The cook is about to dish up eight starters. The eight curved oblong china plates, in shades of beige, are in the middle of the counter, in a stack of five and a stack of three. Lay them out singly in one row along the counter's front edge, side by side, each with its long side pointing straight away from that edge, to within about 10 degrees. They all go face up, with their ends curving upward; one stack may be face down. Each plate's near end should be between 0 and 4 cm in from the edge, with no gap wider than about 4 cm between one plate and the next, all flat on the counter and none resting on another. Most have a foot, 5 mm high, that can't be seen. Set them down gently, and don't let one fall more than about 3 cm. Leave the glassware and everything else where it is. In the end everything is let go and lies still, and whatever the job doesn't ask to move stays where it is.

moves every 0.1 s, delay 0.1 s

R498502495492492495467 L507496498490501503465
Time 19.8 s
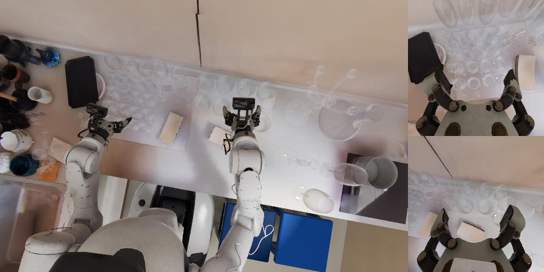C587 R536704292502559581600500497121e546714181 L408730290522559578596502471121e379724173

R497503490485485491467 L513492496481502507465
R500499490483483489478e551452511 L519481500480503508476
R501499490483482488494e563434507 L519481500480502508494
R511500489483483485500 L509487497478504513500e389379607
R510499490483483485500 L502490495475502516500e435370595
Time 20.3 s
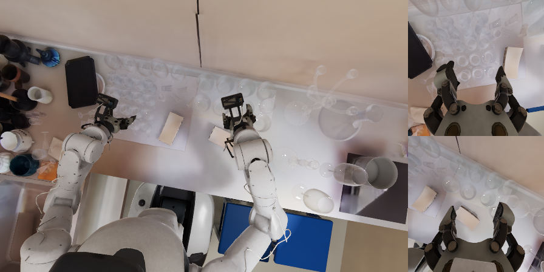C587 R531706286491579561595490528089e561696186 L420725287522581554594497466087e361710200

R506499490483483486500e524431512 L496488499475500516500e478380577
R507498490483483486500 L500484500474499515500e505391563
R507497490484483487500 L502481501474499514500e524398553
R505497490484483487500 L505478502474499514500e538404544
R503498491483483487500 L514482502475500513500e554417537
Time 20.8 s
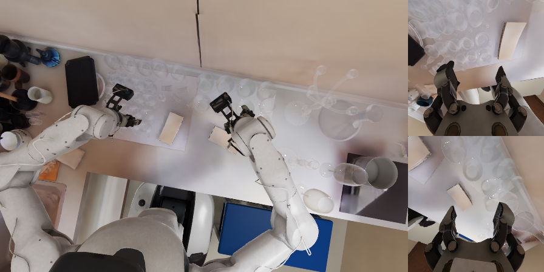C587 R531708279494595530577486562089e569665193 L425722282507599514592499461086e354667231

R502497492483483487500 L521487503478501512500e567433528
R502499491484482487500 L529509500489501508500
R502501490484481487500 L534528498497500504500
R499522486487484491500e477473514 L537541490500500500500
R497541483491488494500e489495509 L537544489503500499500
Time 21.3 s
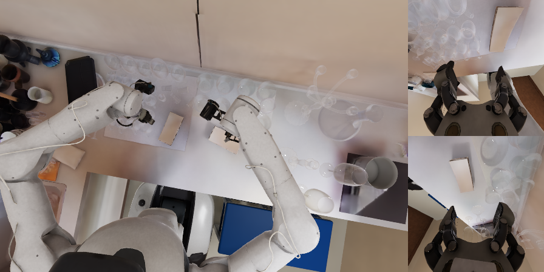C587 R531711273507600501550496586089e560642202 L439726281496599490592500461086e378648243

R496557478496493500500 L535542489504501498500e523515504
R495562479500497505500 L535540489504501498500e524515502
R497558479501500506500 L528536492504500499500
R497553481501500506500 L527533491503500499500
R497544484501500505500 L523527493503500499500
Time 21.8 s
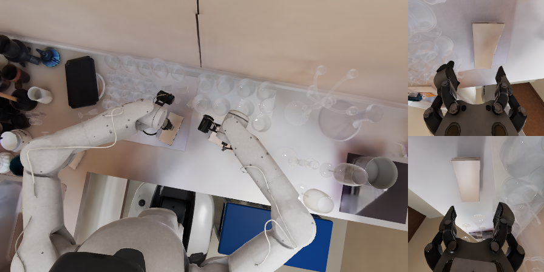C587 R528736265505600500542498591089e562647202 L456745277499600497592500461086e389657245

R498538486500500504500 L521523494502501498500
R499521491 L511513497
R500508495 L504505498
hold
hold
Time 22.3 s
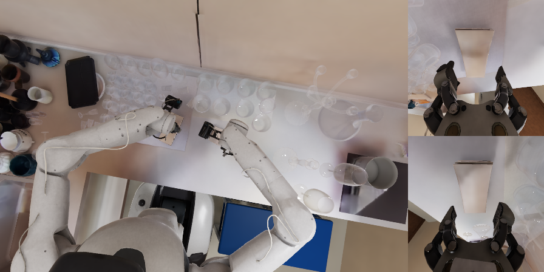C587 R528748261500600500542500591089e564653200 L462753275500600499592499460086e394663244

hold
R499512499 L498511499
R497524497500499500500 L496522497501501500500
R497529495 L495526495
R498526496499498500500 L495525496499501501500
R500519498 L497518498
R500514498 L498513499
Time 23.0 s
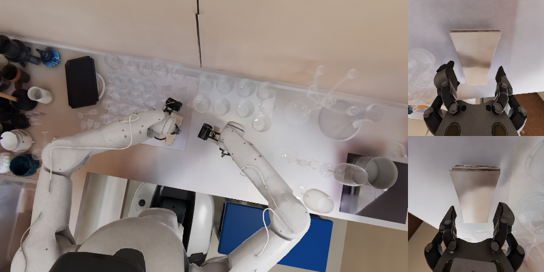C587 R527758261500600501540500592089e563657202 L461762274501600500591499459086e394668244

R500508499 L499507500
R500504500 L499504500
R500502500500500500461 L500502499500501500464
R500501500500500500461 L500501500500501500464
R500501500500500500473 L499501499500500500476
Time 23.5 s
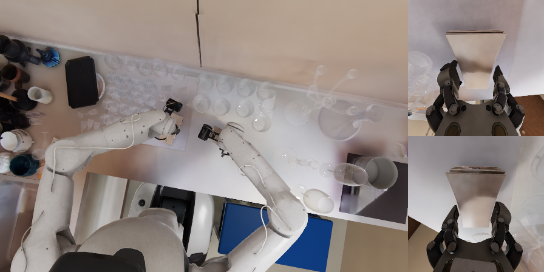C587 R527761260500600500540500592076e563659202 L461765274501600500591499458072e395670243

R500501500500500500476 L499501499500500500482
R500500499500500500476 L499501499500500500482
R500500499500500500476 L499501500500500500482
R500495500 L499496500
R500490500 L499491500
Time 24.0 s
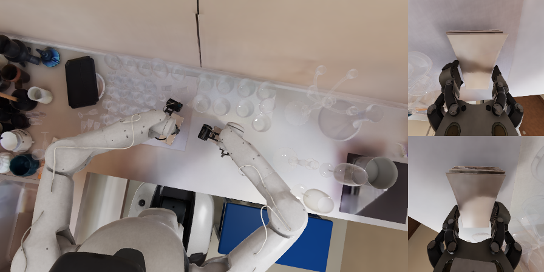C587 R526761260500600500540500592074e563659202 L461765274501600500591499458069e395669243

R501481501 L500481500
R500475501 L501475502
R500482503e505497494 L502482502
R500492503e503502497 L501492502
R500498501 L500498501
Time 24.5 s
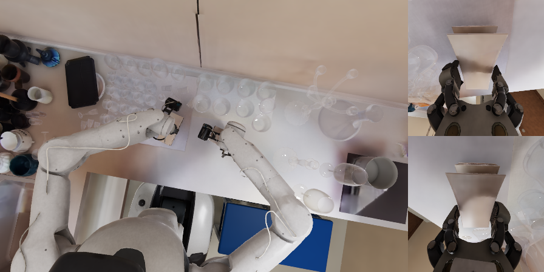C587 R527754260500600500540500592074e564656201 L460758273500600500591500458069e393666244

R500498500 L500498501
R500498501 L501498501
L501498501
hold
hold
hold
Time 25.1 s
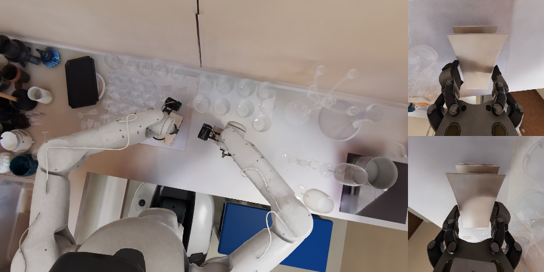C587 R527754260500600500540500592074e565657200 L461758274501600500591499458069e392665244

hold
L497500486500498500490
L494500471500496500490
R490500491500509500490 L490502452499496500490
R479501483500518500490 L488503442499495500490
R470502475500522500490 L486503435499494499490
R468502472500524500490 L481503435500494500490
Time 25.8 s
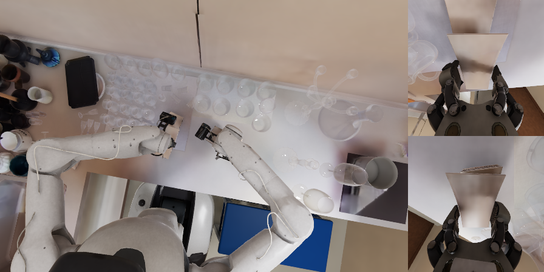C587 R522754256500600501556499583074e565657200 L458758254501600499594499467069e384665243

R467503471499524501490 L467502440502491502490e500447503
R467503471499524501490 L455504434501490503490e490463499
R467504471499524501490 L443507455501490504490e476475496
R465504471500524501490 L439508479500492503490
R466505472500524501490 L458515498500495502490
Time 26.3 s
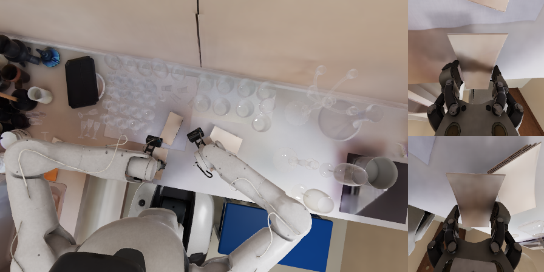C587 R507755243501600501588499548074e564660201 L443760232501600500598499480069e380650244

R465505471499524501490 L478521504
R466507471499524501490e490517508 L490521501e510497502
R465509470499524501490e470464529 L494517499e517493503
R469513472499522500490 L497509501
R476517475501526496490e453454536 L498505501
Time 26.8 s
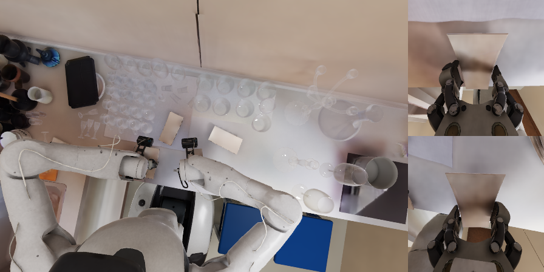C587 R490758230496600499599504510074e559664205 L435767232500600500599500483069e378649243

R485524479501525494490e459474530 L499503500500500500514e513489501
R492530481501521493490e465491524 L499502499500500500513e516486501
R500528487501514493490e471497518 L497501502501500501511
R504522492500505495490e479497512 L498501501
R503511498
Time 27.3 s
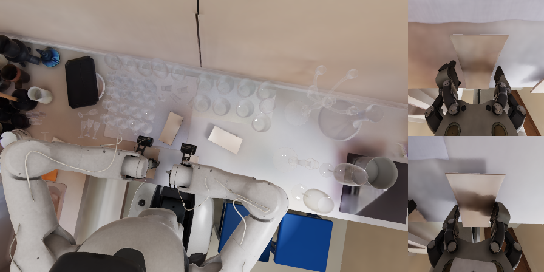C587 R483767223499600500599501484074e547656214 L434768232500600500599500484081e382645244

R502505500 Le513489500
R501502499500500500514e488487505 Le515487500
R501502498500500500514e484482506 L498500502
R504501500500499498511
R503501500
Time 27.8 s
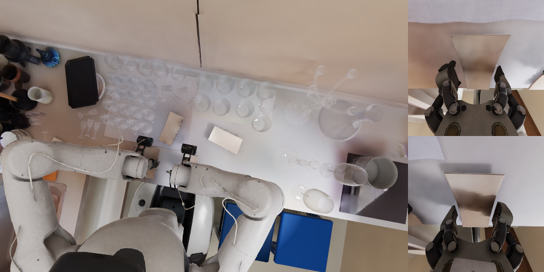C587 R483769223500600500599500483084e542652217 L434768232500600500599500483081e385643244

hold
hold
hold
hold
hold
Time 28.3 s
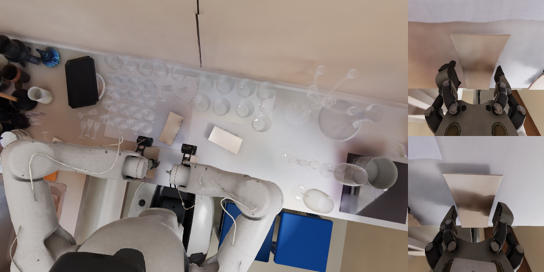C587 R483769223500600500599500484085e541651217 L434768232500600500599500484081e386643244

hold
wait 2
R501489500500499500500
R502479501
R512473511501489500500 L500494500500500500505
R521472521501480501500e493450490 L500488500500500500505e503485498
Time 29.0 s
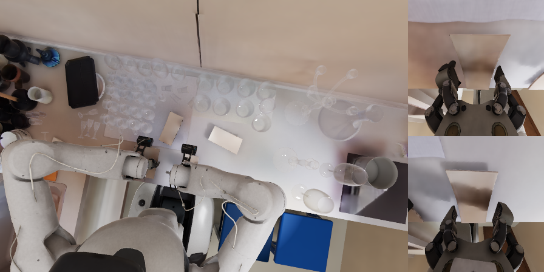C587 R484764223500600499599500488085e541646216 L434768232500600500599500484082e386642244

R531480528501476500500e489452490 L504482500e504480496
R538487532502474497500 L507479500500502500500
R538492531502474498500 L519482497500503500500
R536494530501474499500 L529487496500504500500
R536495529501475498500 L535493506500506499500
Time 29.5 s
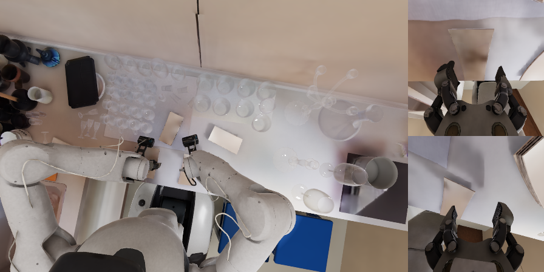C587 R498757236499600500594501533085e539630212 L439760232500600500598500482085e389636242

R535496529501475498500e506498496 L534498518500506499500e532496498
R534497528501474499500e509502497 L528499530501506500500e528495497
R534498528500475500500 L520499537501506501500
R535499527500475499500 L516499541501505500500
R535499529501475499500 L514499541501505500500
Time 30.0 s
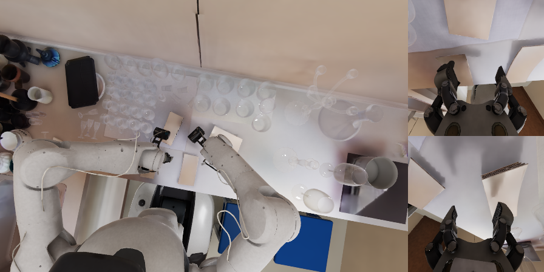C587 R515755250500600500567500574085e540628210 L453759243500600499596500471085e401635242

R531500525500477500500 L511499540501505500500
R528500523500480500500e511512500 L510499539501504500500
R516501513500490500500e510509499 L508500536501503500500
R503501505 L507500534500503500500e505513502
R497501500 L505500530500503501500e504514502
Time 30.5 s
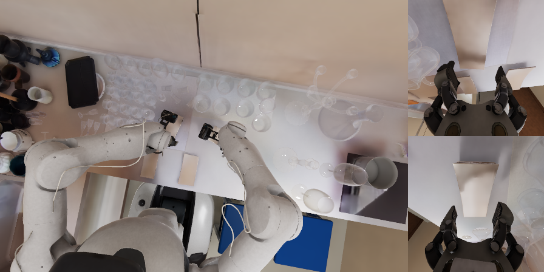C587 R527754260500600500540500591085e543632211 L458758262500600500593500463085e408636241

L507500526500503500500
L508500521
L505501520500502500500
L502501512
L499501504
